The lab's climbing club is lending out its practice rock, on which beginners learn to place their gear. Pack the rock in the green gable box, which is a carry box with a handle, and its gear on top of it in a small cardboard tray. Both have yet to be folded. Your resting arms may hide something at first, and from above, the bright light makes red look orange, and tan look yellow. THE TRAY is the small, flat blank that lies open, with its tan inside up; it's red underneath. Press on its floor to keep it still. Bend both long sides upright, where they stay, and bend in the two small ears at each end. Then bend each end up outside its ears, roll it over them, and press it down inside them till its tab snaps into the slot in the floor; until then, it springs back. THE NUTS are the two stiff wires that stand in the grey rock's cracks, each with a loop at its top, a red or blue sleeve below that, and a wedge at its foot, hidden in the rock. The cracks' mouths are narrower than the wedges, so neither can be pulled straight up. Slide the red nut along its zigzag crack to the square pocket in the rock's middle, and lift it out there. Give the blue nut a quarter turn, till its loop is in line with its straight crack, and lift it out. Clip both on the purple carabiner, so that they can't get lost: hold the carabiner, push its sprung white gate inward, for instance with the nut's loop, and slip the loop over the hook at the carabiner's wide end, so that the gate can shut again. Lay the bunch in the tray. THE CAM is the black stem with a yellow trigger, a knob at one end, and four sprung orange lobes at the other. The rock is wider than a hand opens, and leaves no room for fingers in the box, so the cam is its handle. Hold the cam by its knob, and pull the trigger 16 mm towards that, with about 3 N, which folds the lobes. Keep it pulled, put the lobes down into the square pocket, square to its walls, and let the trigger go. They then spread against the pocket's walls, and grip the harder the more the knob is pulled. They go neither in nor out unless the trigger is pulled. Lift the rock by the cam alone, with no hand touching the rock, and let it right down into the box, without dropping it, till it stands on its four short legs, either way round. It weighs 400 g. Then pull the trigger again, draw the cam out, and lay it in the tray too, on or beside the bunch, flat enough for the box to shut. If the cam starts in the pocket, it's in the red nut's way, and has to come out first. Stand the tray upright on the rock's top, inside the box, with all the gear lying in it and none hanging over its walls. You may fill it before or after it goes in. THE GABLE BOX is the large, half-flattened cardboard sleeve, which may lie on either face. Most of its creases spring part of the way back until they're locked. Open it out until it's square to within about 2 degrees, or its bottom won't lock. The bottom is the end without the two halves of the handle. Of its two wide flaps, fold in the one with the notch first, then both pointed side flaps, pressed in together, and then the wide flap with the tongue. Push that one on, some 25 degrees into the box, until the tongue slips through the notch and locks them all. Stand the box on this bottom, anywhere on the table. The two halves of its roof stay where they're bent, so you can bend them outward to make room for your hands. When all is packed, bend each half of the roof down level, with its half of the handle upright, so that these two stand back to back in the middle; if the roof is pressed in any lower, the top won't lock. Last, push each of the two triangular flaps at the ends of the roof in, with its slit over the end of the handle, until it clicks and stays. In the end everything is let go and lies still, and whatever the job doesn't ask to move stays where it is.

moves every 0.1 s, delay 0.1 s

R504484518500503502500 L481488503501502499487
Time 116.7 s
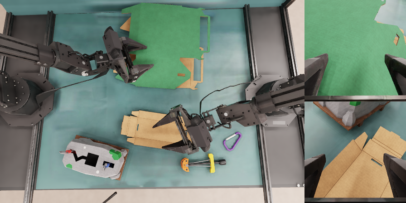C578 R507646244412536469460479589070 L499643315590530530534492406069

R508468537500506505500 L462475506502504497487
R510464546499507507500 L454473511504505495477
R511471545499508507500 L456481511505506495484
R512479541499507506500 L459490507505508495491
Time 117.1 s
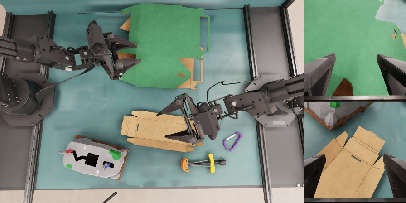C578 R510639255409532474466476591070 L488638316593528525528493404047

R508485525499504504500 L473493504504506497500
R509487526499504504500 L473496504504506497485
R514488529500505505500 L469499501504508497485
R517486537500506506500 L461501505503508497491
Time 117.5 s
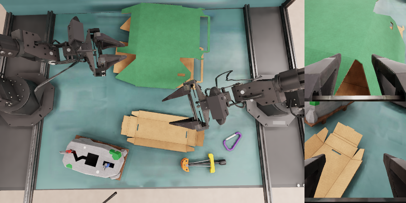C578 R514635265407529479471474592070 L477637317596524517519497402033

R511489527499505504500 L472500505502505498500
R513491527499505503500 L472503503501505499486
R517492528500506504500 L469508499500508499486
R521492536500507504500 L461510503500507499491
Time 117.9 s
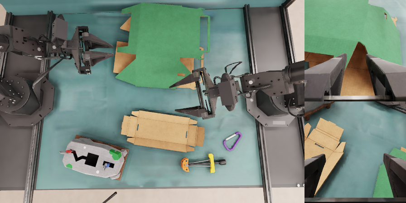C578 R520633275404525485478473594070 L466638318597522509510499400019

R514493526499505503500 L471509504499504499500
R515495525500506503500 L477513500499505499485
R519496527500506503500 L478519497499506499485
R524496534500508503500 L473523499499505498495
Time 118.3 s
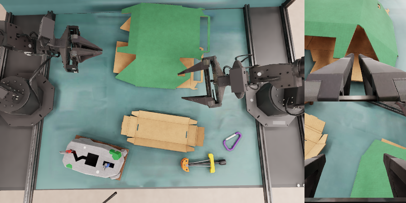C578 R526631285403522492485471595070 L457642318598520502502499400002

R517496526499506503500 L480516501499503498500
R517498523499506502500 L490507500
R521500525499507502500 L497502498
R525501533498509502500
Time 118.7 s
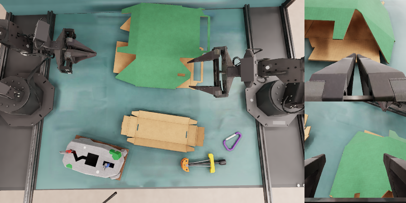C578 R533631294402520499493470595070 L451647319598519498498498400000

R518501524498507502500
R518504523497507500500
R521507524496507500500
R525509533496510500500
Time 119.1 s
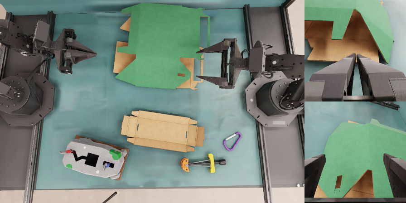C578 R540632303402519507502472596070 L451647318598519498498498400000

R518507524496508500500
R517506523495507500500
R518506526495507500500
R523505536494509501500
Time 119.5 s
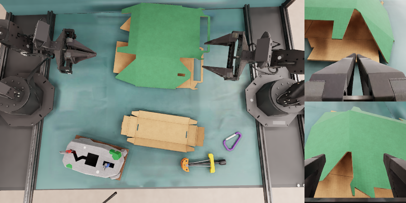C578 R547633313403519516511475596070 L451647318598519498498498400000

R516504526495507501500
R515504527495505502500
R516505529494504503500
R522506539493506503500
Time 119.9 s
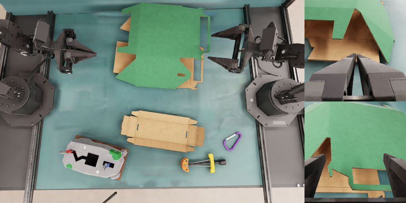C578 R553635322404520522518480596070 L451647319598519498498498400000

R515504528495504502500
R513505527494501503500
R512508529493499504500
R517510538492500505500
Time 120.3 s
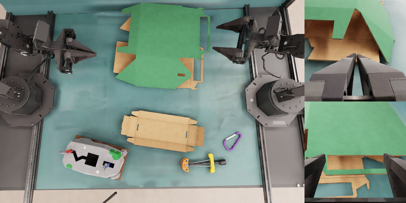C578 R559638331405519524522487597070 L450647319598519498498498400000

R512507527495500503500
R509511526495496504500
R507517528495492504500
R509520533494492505500
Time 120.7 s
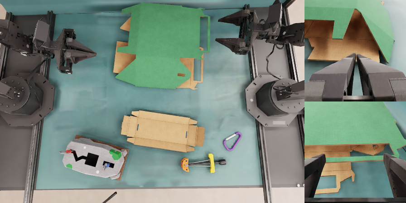C578 R563642341403516519519495598070 L450647319598519498498498400000

R507514524496495503500
R502513518498496502500
R499514515499496502500
R498514515499497502500
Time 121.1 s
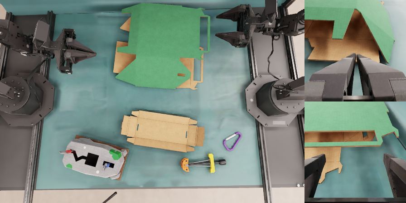C578 R564648349402514512512500599070 L450647319598518498498498400000

R498512513499497502500
R498509511
R498507509
R498505508500498501500
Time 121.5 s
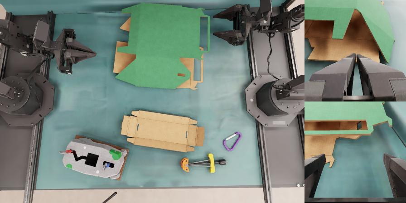C578 R564653353401513509509501600070 L450647319598518498498498400000

R498504507
R498503505
R499501503 L501499502
R499500502 L501497504502500499500
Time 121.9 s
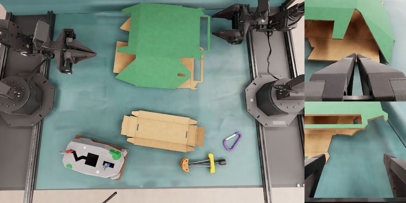C578 R564655355401512508508501600070 L450647319598518498498498400000

R499499501 L501497504
R499498502 L501498503
R498498501 L501498503
R499498501 L501498503
R499498501 L501498503
R499498501 L501498503
R499498501 L500498503
R499498501 L501498503
R499498502 L501498503
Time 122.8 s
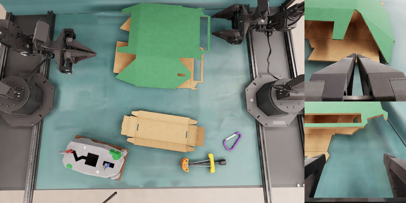C578 R564655355401512507508501600070 L451647319598518498498498400000

R499498501 L501498504
L501498503
L501498503
L501498503
L501498503
L501498503
L501498503
L501498503
L501498503
L501498503
L501498503
L501498503
L501498503
L501498503
L501498503
L501498503
L500499502
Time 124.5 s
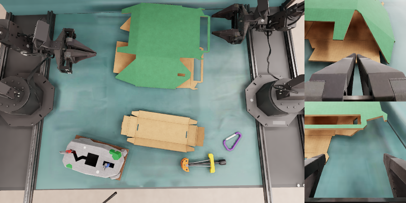C578 R564655355401512507507501600070 L451646319598518498498499400000

hold
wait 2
R485503503500501500495
R471506506499502500495
R474507503
